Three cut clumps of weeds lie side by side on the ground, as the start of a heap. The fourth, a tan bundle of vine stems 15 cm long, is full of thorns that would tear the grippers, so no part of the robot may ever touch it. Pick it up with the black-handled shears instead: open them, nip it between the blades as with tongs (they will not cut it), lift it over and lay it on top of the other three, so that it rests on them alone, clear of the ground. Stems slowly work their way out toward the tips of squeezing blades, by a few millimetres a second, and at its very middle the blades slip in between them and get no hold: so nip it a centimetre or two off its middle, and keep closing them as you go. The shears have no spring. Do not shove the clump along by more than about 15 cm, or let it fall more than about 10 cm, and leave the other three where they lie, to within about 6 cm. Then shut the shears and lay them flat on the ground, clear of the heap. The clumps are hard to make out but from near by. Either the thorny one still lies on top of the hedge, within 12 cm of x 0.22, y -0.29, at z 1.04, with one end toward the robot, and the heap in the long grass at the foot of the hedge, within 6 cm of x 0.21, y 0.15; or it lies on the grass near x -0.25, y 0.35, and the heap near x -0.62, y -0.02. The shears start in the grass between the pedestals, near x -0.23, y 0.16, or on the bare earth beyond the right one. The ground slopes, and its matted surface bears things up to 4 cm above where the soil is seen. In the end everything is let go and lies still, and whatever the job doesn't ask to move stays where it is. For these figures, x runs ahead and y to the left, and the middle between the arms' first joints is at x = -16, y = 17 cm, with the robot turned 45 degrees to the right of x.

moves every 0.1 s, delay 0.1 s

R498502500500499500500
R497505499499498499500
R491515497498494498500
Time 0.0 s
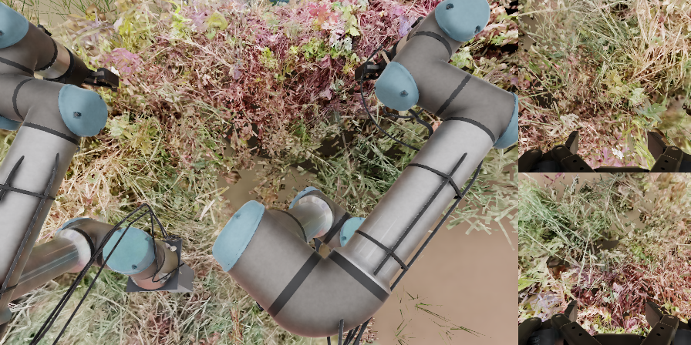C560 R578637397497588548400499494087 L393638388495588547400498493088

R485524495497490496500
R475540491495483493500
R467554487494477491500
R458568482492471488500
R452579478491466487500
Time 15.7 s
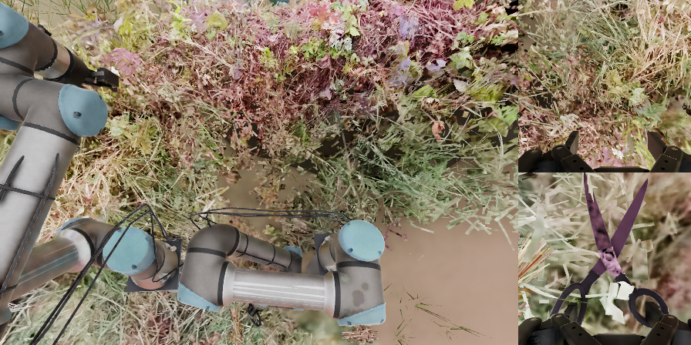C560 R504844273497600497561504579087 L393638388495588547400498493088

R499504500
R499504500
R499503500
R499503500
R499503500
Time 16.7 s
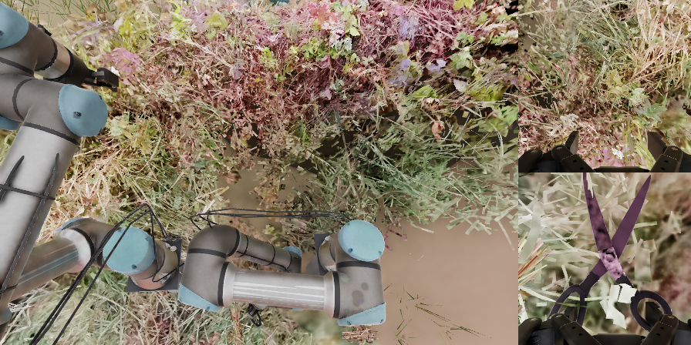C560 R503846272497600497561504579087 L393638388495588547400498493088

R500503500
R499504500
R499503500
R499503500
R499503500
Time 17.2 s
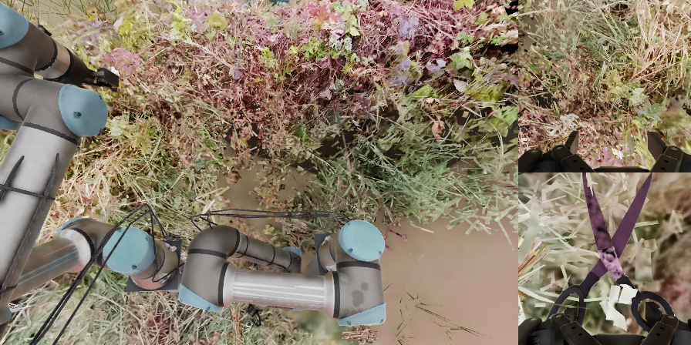C560 R503847272497600497561504579087 L393638388495588547400498493088

R499503500
R499504500
R500503500
R500500500
hold
R500499500
R500498500
R500497500
R500496500
R499496500
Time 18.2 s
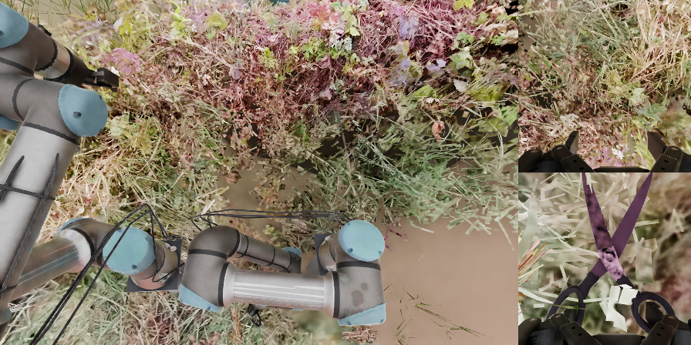C560 R504848272497600497561504579088 L393638388495588547400498493088

R498497501
R498497501
R498498501
R498498500
R498499500
hold
R499498500
R500496500
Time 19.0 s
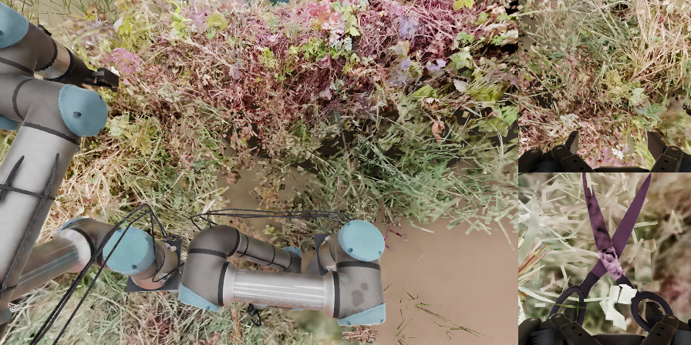C560 R503847273497600497561504579088 L393638388495588547400498493088

R500495500500500500487
R501494500500500500487
R501494500500500500472
R501494500500500500472
R501495500500500500468
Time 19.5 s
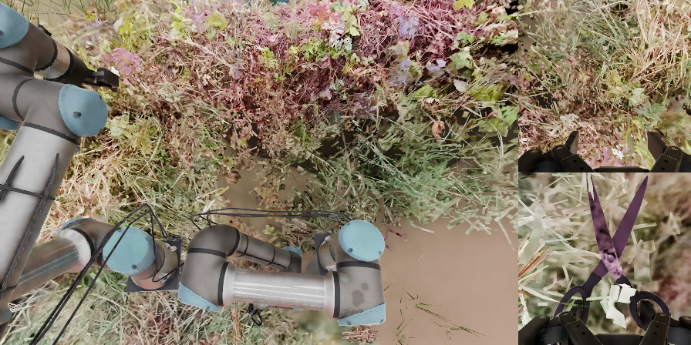C560 R503845273497600497561504579076 L393638388495588547400498493088

R501496500500500500470
R501497500500500500466
R501498500500500500469
R500499500500500500460
R500499500500500499460
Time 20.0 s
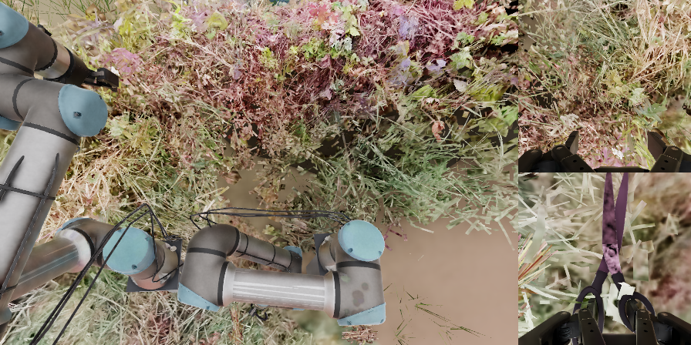C560 R503844273497600497561504579038 L393638388495588547400498493088

R500500500500500499469
R501500500500500499472
R501501500500500500473
R501501500500500500473
hold
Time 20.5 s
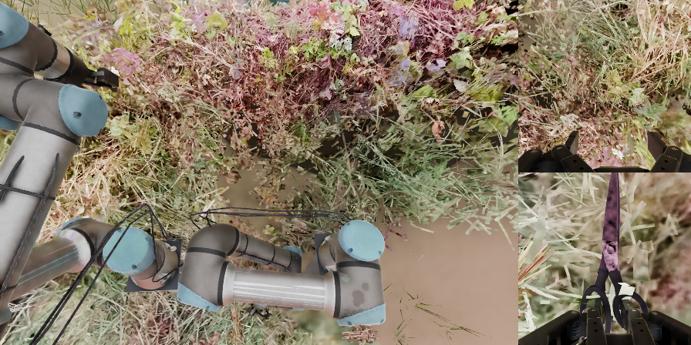C560 R503844273497600497561504579028 L393638388495588547400498493088

hold
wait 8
R500498500
R500497500
R500490500
R500484500
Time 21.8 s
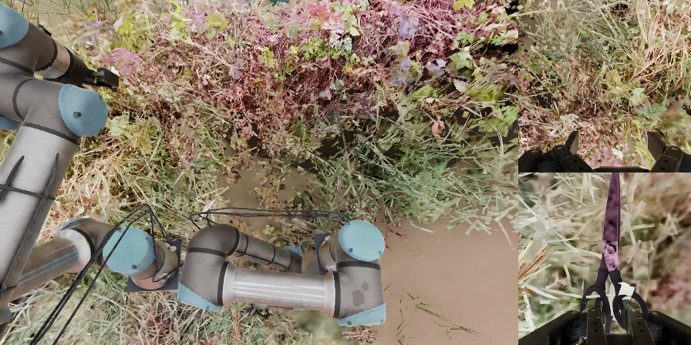C560 R503844273497600497561504579028 L393638388495588547400498493088

R499478500
R499475500
R499478500
R498482500
R498488500
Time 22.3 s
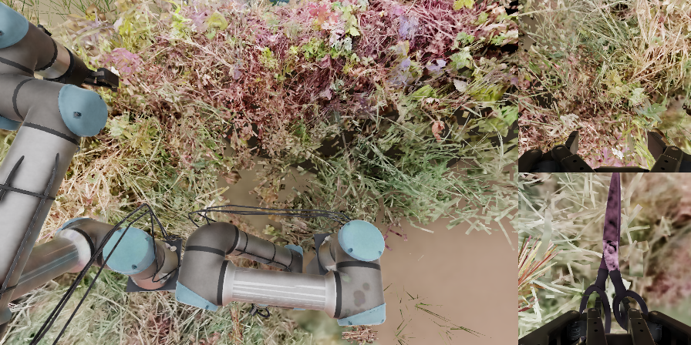C560 R504838273497600497561504579028 L393638388495588547400498493088

R498492500
R498495500
R498497500
R498498500
hold
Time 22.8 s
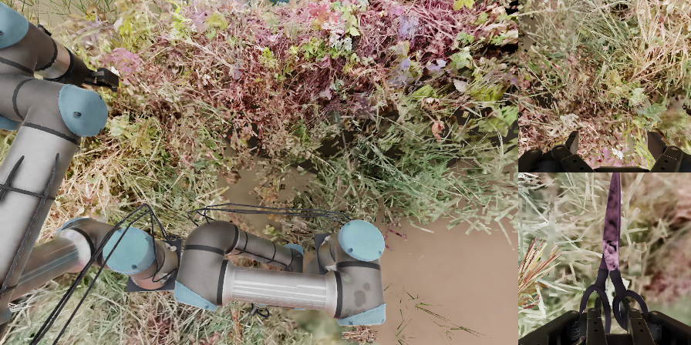C560 R504836273497600497561504579027 L393638388495588547400498493088

hold
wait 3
R501499502501499499490
R500497503502497498490
R499490509505492496490
R499483513508486493490
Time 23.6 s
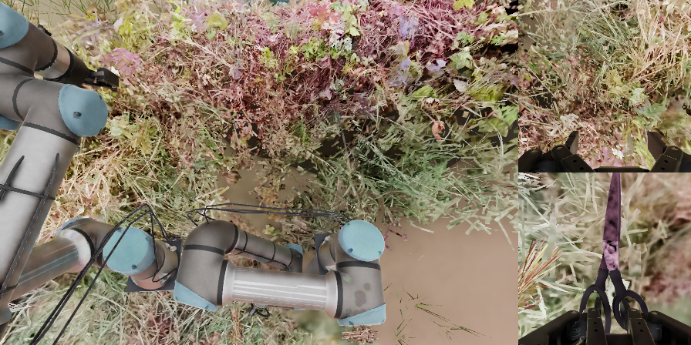C560 R503836273498600498560503580027 L393638388495588547400498493088

R497474518512478489490
R496467522515471486490
R491463521516466483490
R487461518516462482490
R480461511516459480490
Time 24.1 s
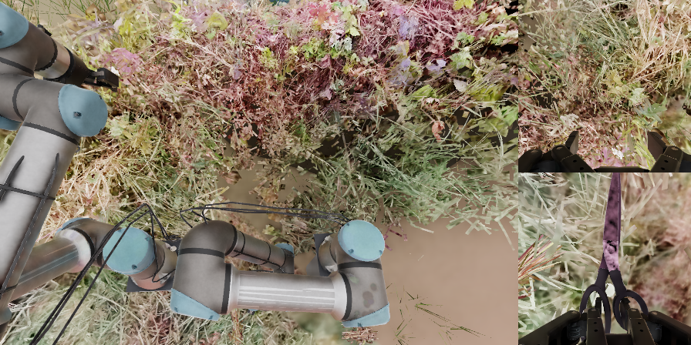C560 R502828278508599511539487591027 L393638388495588547400498493088

R473463505515458480490
R466464498514457479490
R461464492514457479490
R458464486513457479490
R456463482513457478490
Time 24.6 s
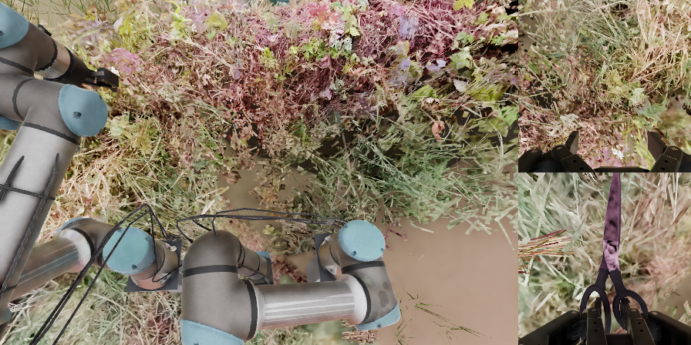C560 R494818279518593533493468594027 L393638388495588547400498493088

R457462477513458477490
R458462474513459476490
R459462470514459475490
R461463467514460474490
R462463463514461473490
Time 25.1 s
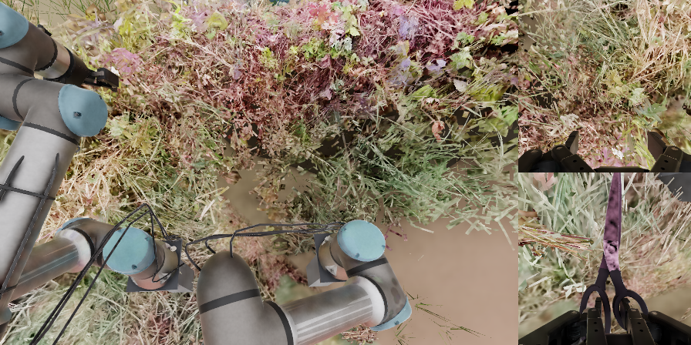C560 R482807272520582554447463576027 L393638388495588547400498493088

R463464460514461472490
R465465457514462472490
R466465455515462471490
R468466454516463471490
R470467454516464471490
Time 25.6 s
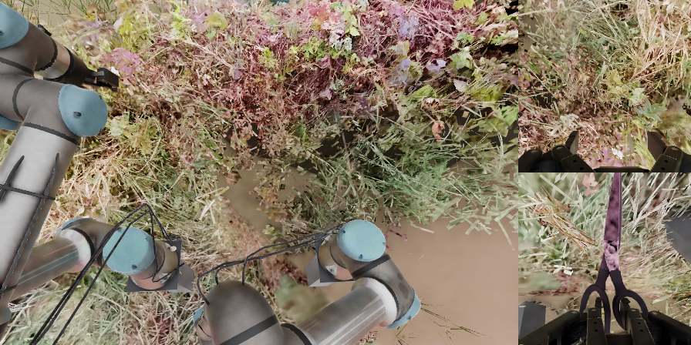C560 R471797260515567573413474542027 L393638388495588547400498493088

R473469457515468473490
R476472461514472476490
R482478470511479481490
R486484478508485486490
R491490487505490491490
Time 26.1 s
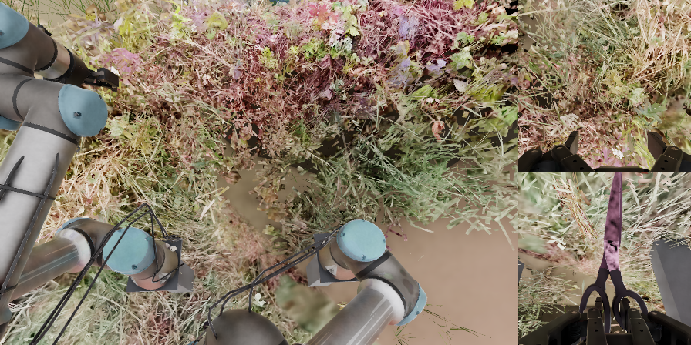C560 R464788247505551586401494509027 L393638388495588547400498493088

R495495493503494495490
R498498497502497497490
hold
hold
hold
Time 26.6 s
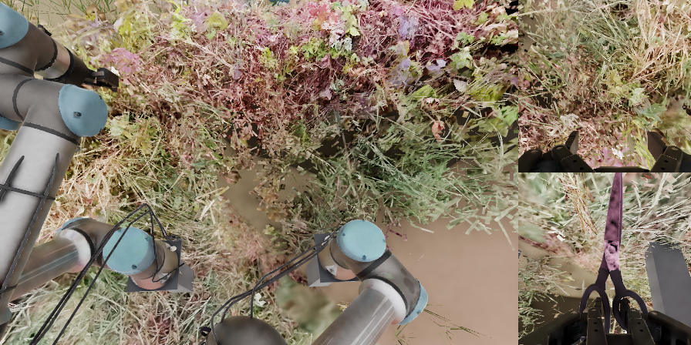C560 R462786245502548588400500503027 L393638388495588547400498493088

hold
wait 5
R501499501501500500490
R503498502503500499490
R509492507509500496490
R515488512514500493490
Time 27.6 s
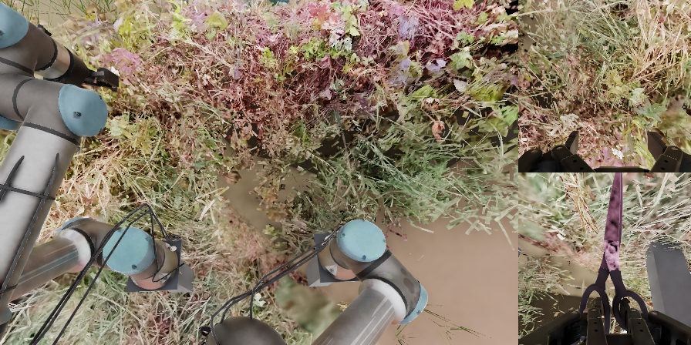C560 R463786245503547588400501503027 L393638388495588547400498493088

R522479519523500489490
R528473524529499486490
R532468527535498483490
R534465529538498481490
R531469526537497481490
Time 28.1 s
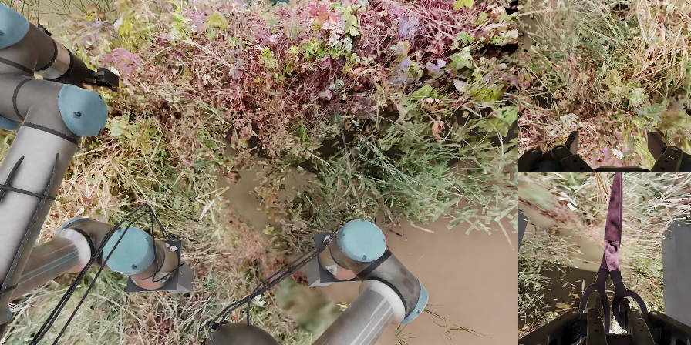C560 R469780251506523597401511504027 L393638388495588547400498493088

R528473523534496482490
R522484517527497486540
R516493513521497489540
R510503508514498493540
R506509505508499495540
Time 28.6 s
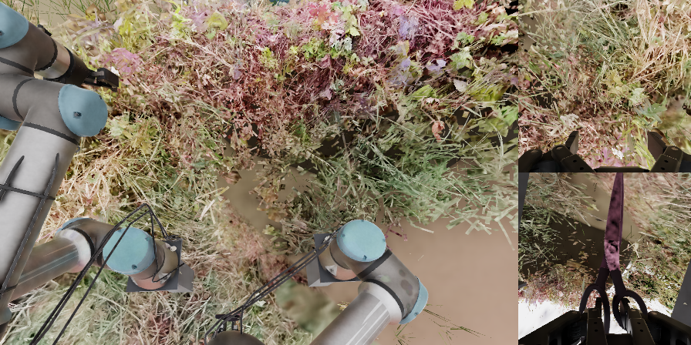C560 R477773258504490599403524507031 L393638388495588547400498493088

R503513502504499497540
R502515501502500499538
R501515500501500499523
R501513500501500500522
R501510500500500500515
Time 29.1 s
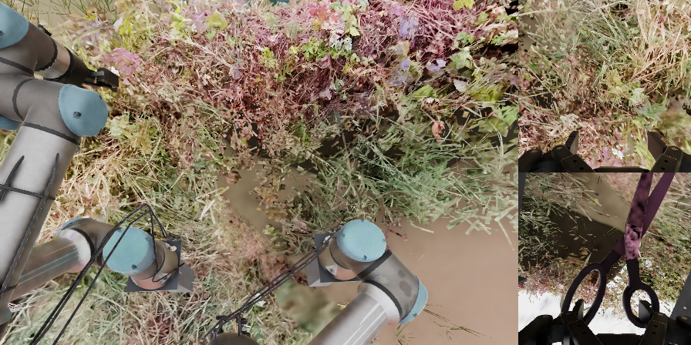C560 R478777259503484599404527507079 L393638388495588547400498493088

R501507500
R501505500
R501503500
hold
hold
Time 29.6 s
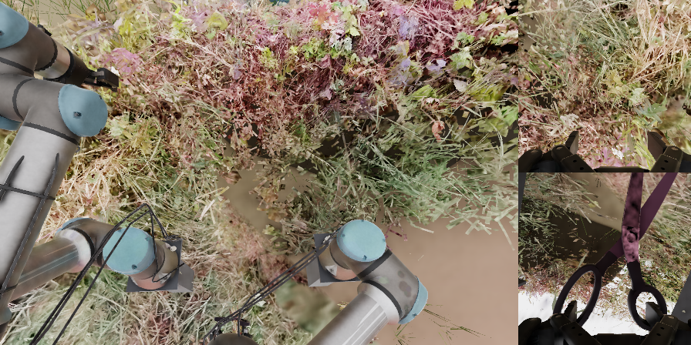C560 R478779259503484599404527507088 L393638388495588547400498493088

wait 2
R500504497
R500507495
R500514492
R500519489
R500523489
R500525490
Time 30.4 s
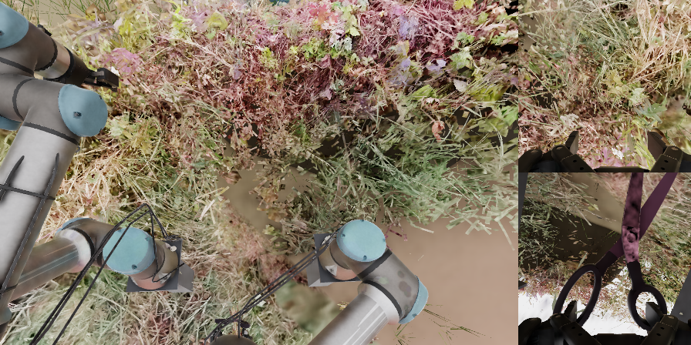C560 R478782257503484599404527507088 L393638388495588547400498493088

R500524492
R499523494
R499520496
R500517498
R500514499
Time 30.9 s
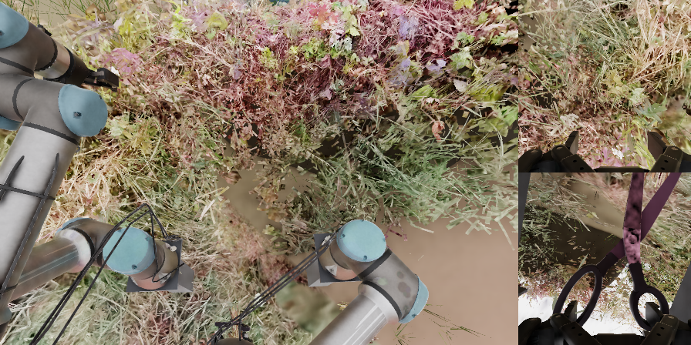C560 R478789255503484599404527507088 L393638388495588547400498493088

R500511500
R500509500
R500507500
R500505500
R500504500
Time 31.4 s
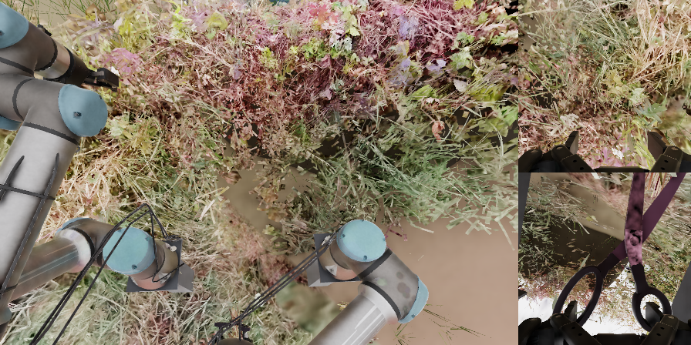C560 R478792255503484599404527507088 L393638388495588547400498493088

R500503500501500500460
R500502500501500500460
R500501500501500500460
hold
R499501500500500500460
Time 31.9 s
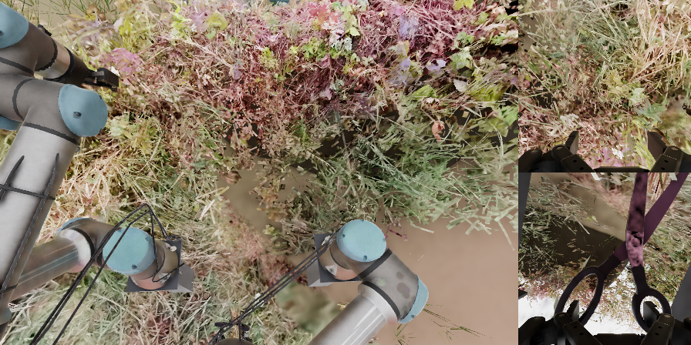C560 R478793255503484599404527507081 L393638388495588547400498493088

R500500500500500500460
R500500500500500500460
R500500500500500500460
R500500500500500500460
R500500500500500500460
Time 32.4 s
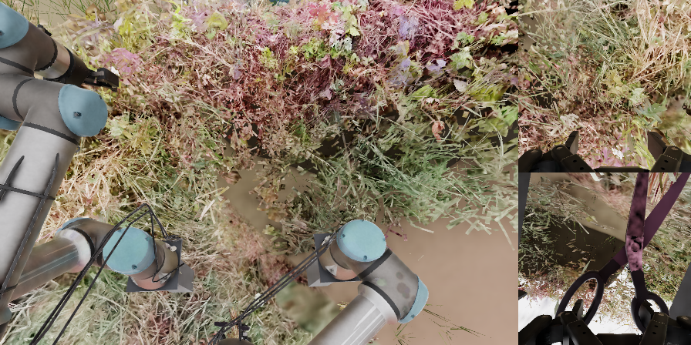C560 R478793255503484599404527507073 L393638388495588547400498493088

R500500500500500500460
R500500500500500500460
R500500500500500500460
R500500500500500500460
hold
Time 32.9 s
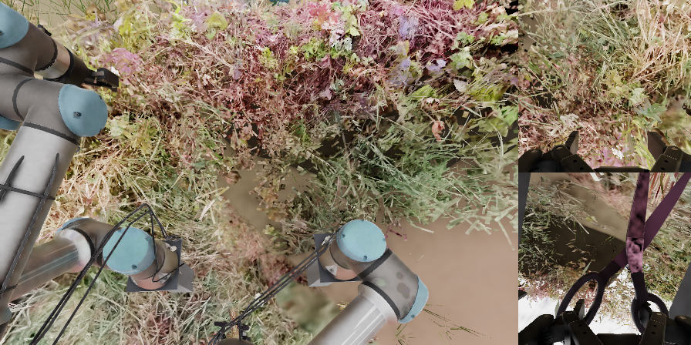C560 R478793255503484599404527507071 L393638388495588547400498493088

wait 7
R500497500
R500494500
R500488500
R499482500
R499476499
R499473499
R499473499
R499474499
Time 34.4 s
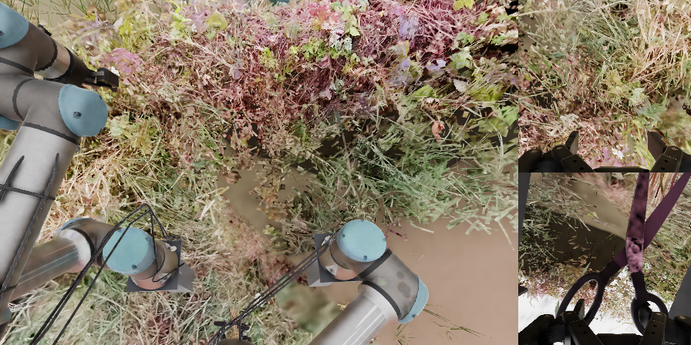C560 R479789255503483599404527507071 L393638388495588547400498493088

R499480500
R499486500
R499491500
R499495500
R499497499
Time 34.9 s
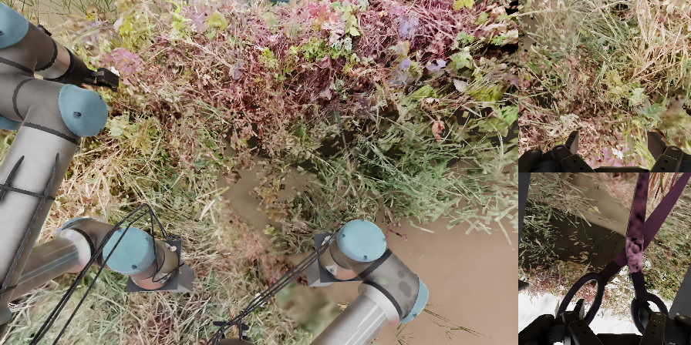C560 R479784255503483599404527507071 L393638388495588547400498493088

R499498499
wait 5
R501499500
R502498500
R509494499
R515491498500501500490
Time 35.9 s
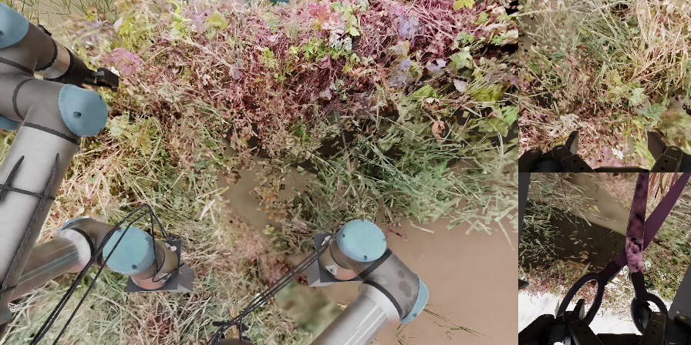C560 R478783255503484599404527507071 L393638388495588547400498493088

R531488495501502499490
R545486493501503499490
R564487492502503498490
R579487491503502498490
R592490491504501497490
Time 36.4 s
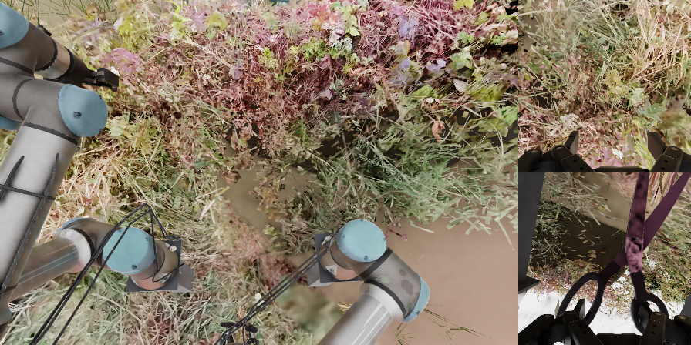C560 R489779253505483598404527510071 L393638388495588547400498493088

R600492491504500497490
R605495493504498497490
R607497494504497497490
R608499495504496498490
R608500496503496499490
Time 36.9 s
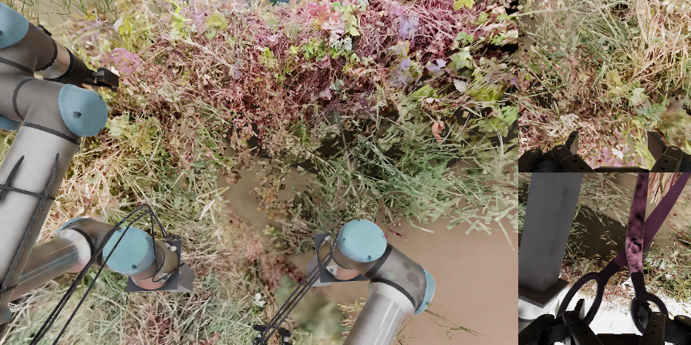C560 R518777251504478598405530511070 L393638388495588547400498493088

R609499497502495500490
R609499498501495501490
R609498500499496502490
R609497501498496502490
R609498503497496502490
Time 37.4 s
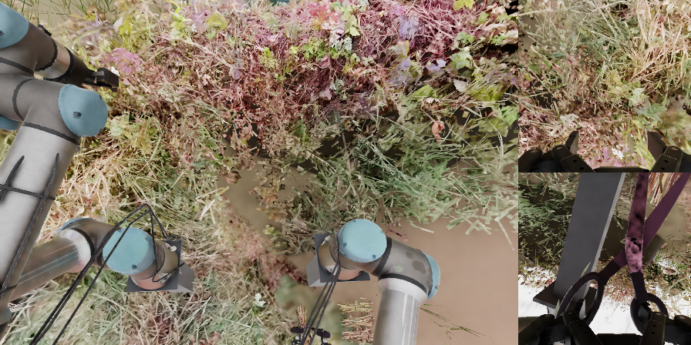C560 R550777251500477597405529507070 L393638388495588547400498493088

R608498504496496501490
R607502507495496501490
R606506509495496500490
R600513511495497499490
R594519512496497498490
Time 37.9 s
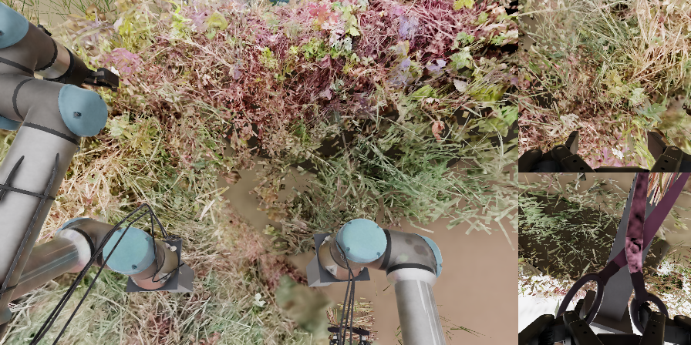C560 R583777253496481598404528502070 L393638388495588547400498493088

R579526512497497498490
R566532512497498498490
R547536511
R532537509
R519533507
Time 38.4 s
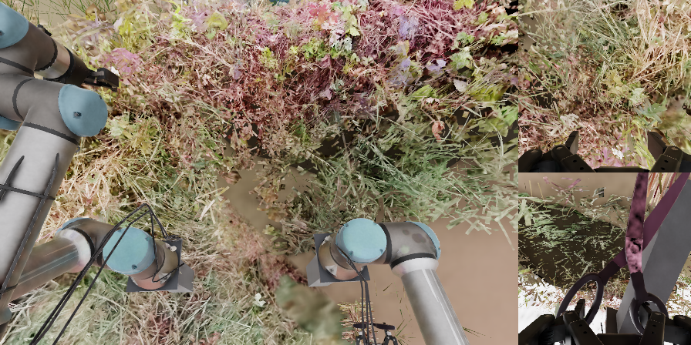C560 R605784256494484599405530498070 L393638388495588547400498493088

R510529505
R505522504
R502516503
R501511502
R501507502
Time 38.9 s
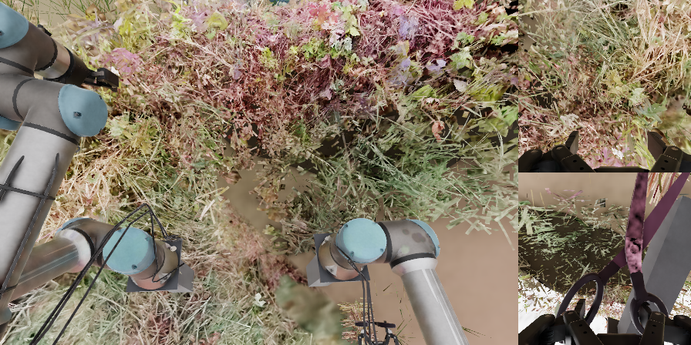C560 R609792257493485599405530498070 L393638388495588547400498493088

R501504502
R500502502
R500501502
R500501502
hold
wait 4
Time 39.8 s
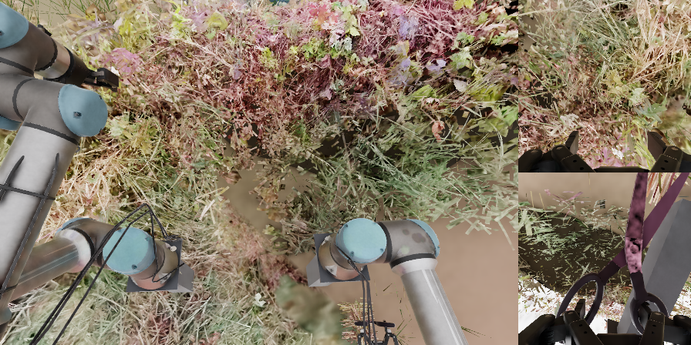C560 R609793258493485599405530498069 L393638388495588547400498493088

R500501500
R500502500500499500490
R500503500
R500503500501499499490
R500504500
R500504501
R500503501
R500503500
R500503500
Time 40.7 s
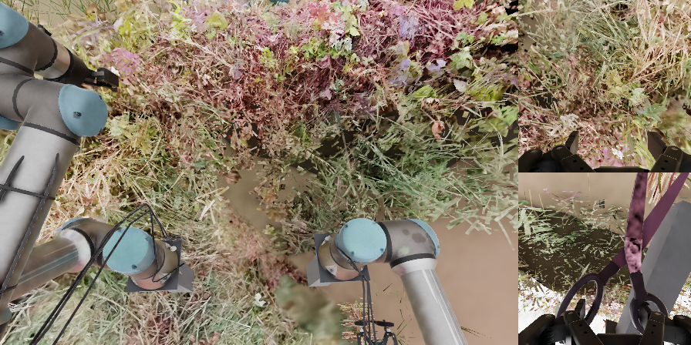C560 R609795258492484598405531497069 L393638388495588547400498493088

R500503499
R500503499
R500503499
R500504500
R500503500
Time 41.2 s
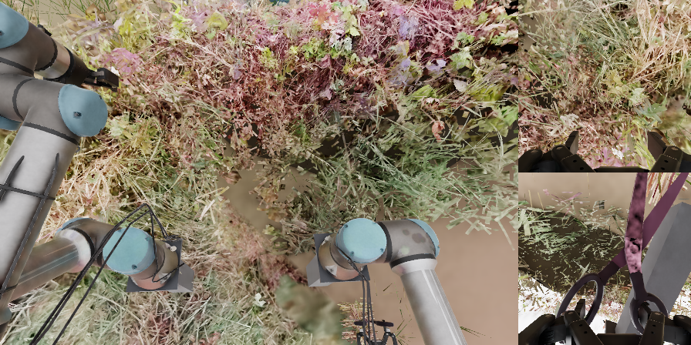C560 R609796258492484598405531497069 L393638388495588547400498493088

R500503500
R500503500
R500504499
R500504499
R500505499
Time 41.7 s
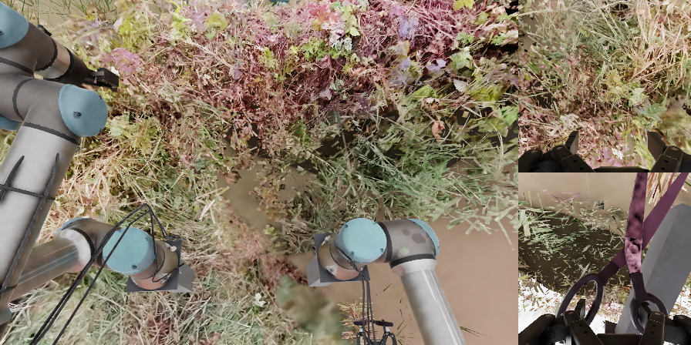C560 R609796258492484598405531497069 L393638388495588547400498493088

R500500500
R500500500
hold
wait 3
R500500499500500500519
R500500499500500500519
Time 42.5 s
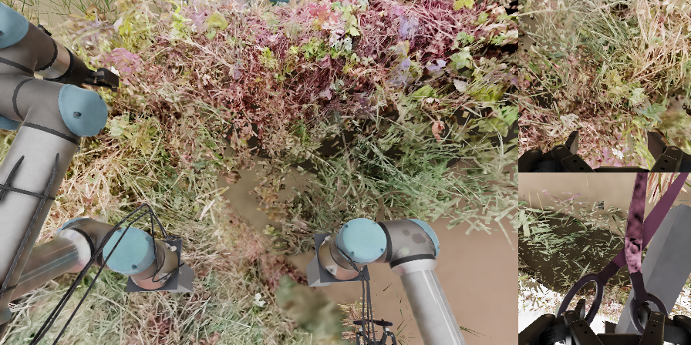C560 R609797259492484598405531497069 L393638388495588547400498493088

R500500499500500500519
R500500499500500500519
R500500499500500500515
hold
hold
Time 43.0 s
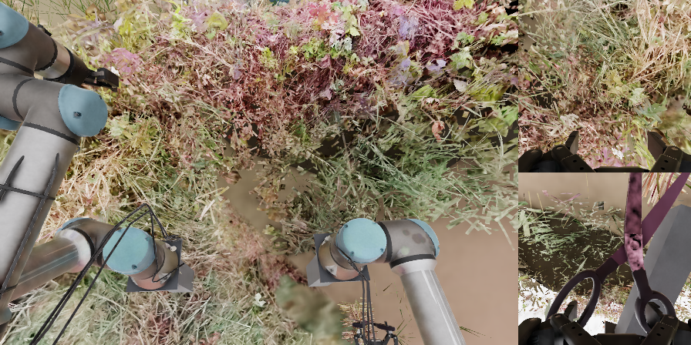C560 R609797258492484598405531497088 L393638388495588547400498493088

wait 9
R500498500
R500496500
R500490500
R500483500
R500474500
